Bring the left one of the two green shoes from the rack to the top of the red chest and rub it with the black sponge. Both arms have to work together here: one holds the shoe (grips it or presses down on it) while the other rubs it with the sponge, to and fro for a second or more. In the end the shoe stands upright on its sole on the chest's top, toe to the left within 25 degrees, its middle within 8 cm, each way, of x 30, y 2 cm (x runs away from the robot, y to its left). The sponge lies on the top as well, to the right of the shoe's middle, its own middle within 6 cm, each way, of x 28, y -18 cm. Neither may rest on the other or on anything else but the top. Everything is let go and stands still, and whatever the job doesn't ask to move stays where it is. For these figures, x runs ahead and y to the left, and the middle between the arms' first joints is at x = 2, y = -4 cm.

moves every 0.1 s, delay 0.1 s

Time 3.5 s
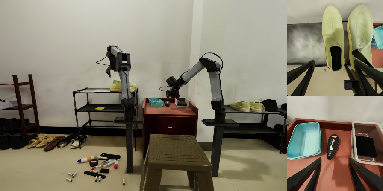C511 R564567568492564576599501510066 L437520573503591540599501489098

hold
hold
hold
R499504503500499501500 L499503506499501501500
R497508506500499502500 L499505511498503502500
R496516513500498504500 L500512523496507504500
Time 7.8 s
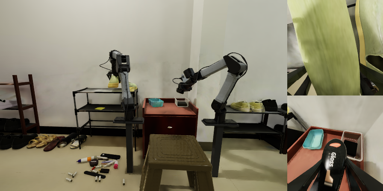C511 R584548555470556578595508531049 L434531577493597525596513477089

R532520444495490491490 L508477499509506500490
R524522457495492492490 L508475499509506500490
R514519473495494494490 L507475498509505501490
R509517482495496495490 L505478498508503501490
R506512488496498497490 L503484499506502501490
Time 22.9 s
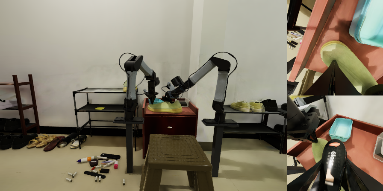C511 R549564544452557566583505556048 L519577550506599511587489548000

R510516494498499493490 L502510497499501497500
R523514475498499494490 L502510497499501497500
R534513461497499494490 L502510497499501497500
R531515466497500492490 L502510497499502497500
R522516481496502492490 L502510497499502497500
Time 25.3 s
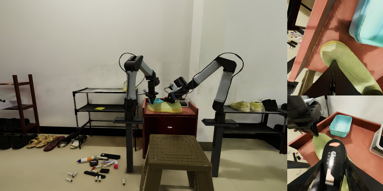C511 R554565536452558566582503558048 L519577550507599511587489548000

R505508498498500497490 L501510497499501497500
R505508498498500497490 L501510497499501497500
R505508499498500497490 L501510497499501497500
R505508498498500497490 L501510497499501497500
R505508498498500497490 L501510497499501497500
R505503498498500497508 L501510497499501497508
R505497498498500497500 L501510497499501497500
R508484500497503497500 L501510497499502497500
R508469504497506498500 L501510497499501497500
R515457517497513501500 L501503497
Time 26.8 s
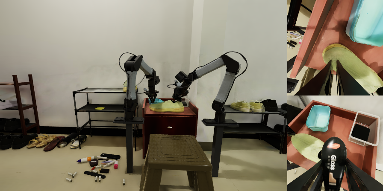C511 R575560543479574564595500531048 L521573551508599512587487547021

R531496529499518519500 L502442467507513510540
R515506525498512518500 L501444461509516514536
R494512524498505515500 L494448459511516516540
R484522524497501511500 L489449463513514517524
R479518523499499510500 L483458472512510514510
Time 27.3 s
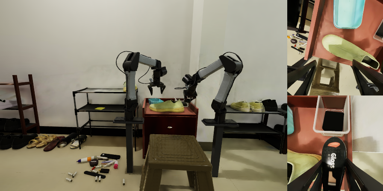C511 R597570547499584555600501501048 L528553541502598522596492526093

R476509523503498511500 L481466480510506511500
R473493525508498514500 L479479489506501507500
R471485527511497515500 L482486493504499505500
R471481527512497516500 L486490496503499502500
R471481527512497516500 L489490496
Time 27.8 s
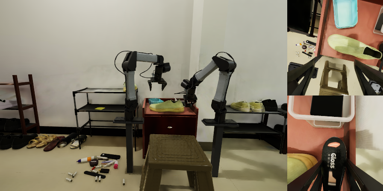C511 R599579546504589546600496499048 L526545536494595530599501517097

R470481527512497515500 L491490496
R470481527512497515500 L491490496
R471481528513497515500 L492492496
R473480528513498514500 L495496497
R476479528513498512500 L498500499
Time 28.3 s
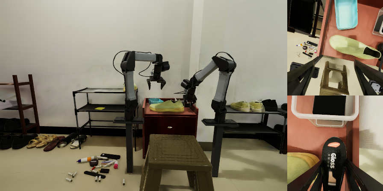C511 R597580546500589545600500500048 L524542535494594533598500517097

R481481525512499509500
R485482523512500507500
R489485519510500506500
R492489514508500504500
R494492510506500503500
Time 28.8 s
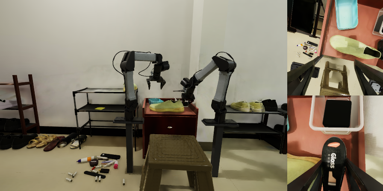C511 R593577551493586551600507502048 L524542535494594533598500517097

R496494507504500502500
R498496504
R500498502
hold
hold
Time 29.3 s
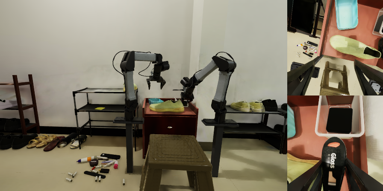C511 R592575553491583555599510502048 L524542535494594533598500517097

hold
R501503500499500499500
R501506501498500498500
R502514502496501497500
R503521502493501495500
R504525499492501495500
R505525497492500495500
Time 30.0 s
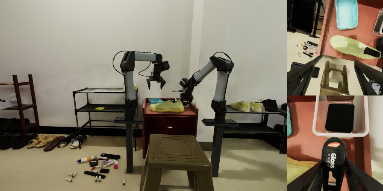C511 R591578554493585552600508501048 L524542535494594533598500517097

R504526490492499495500
R503529485491498494500
R504528484491498494500
R504529482491498494500
R504528482491498494500
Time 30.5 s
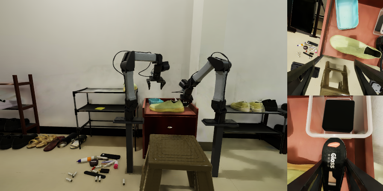C511 R592580555494586550600507500048 L524542535494594533598501517097

R504528482492498494500
R504527482492498494515
R504526482492498494515
R503525482491498495510
R501525481490497495500
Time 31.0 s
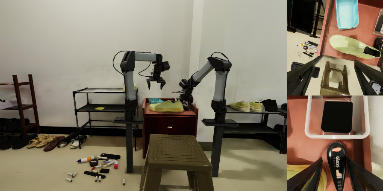C511 R593580555496586551600506499061 L524542535494594532598501517097

R501520481491497495500
R501515481491497495500
R501503481491497495500
R501490481491497495500
R500472480493497496500
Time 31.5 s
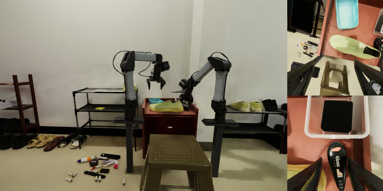C511 R593580555496587549600505499062 L524542535494594532598501517097

R501456481495498497500
R505445477497499497500
R509443473497499496500
R513460470495500495500
R516476470494500493500
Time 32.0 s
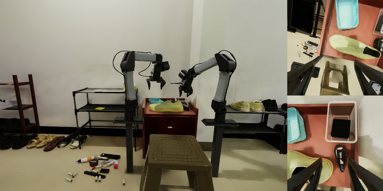C511 R589558554492585553600508503062 L524542535494594532598501518097

R516494474493501492500
R514503478493501493500
R512504484494501494500
R510502487496501495500
R509501488497501495500
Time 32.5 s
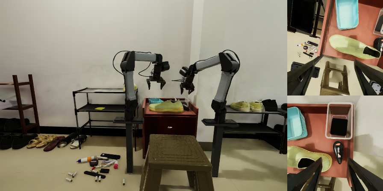C511 R591554550494587550600505503062 L524542535494594532598501518097

R509501489497501496500
R508500491498501496500
R506500494
R503500496
R501501498
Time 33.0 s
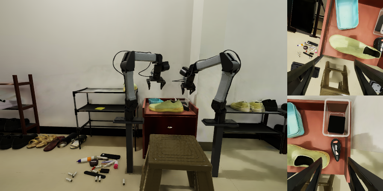C511 R593554547498588548600502502062 L524542535494594532598501518097

hold
hold
hold
hold
hold
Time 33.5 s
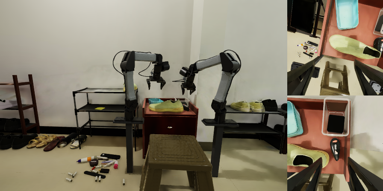C511 R593554547499588548600501502062 L524542535494594532598501518097

hold
hold
hold
hold
hold
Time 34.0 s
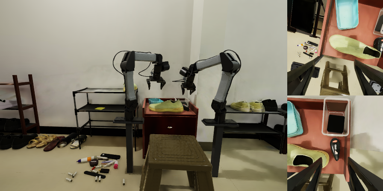C511 R593554547499588548600501502062 L524542535494594532598501518097

hold
hold
hold
hold
hold
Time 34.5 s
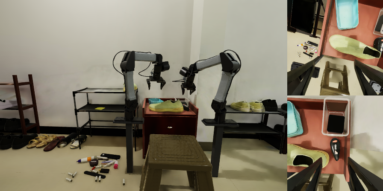C511 R593554547499588548600501502062 L524542535494594532598501518097

done
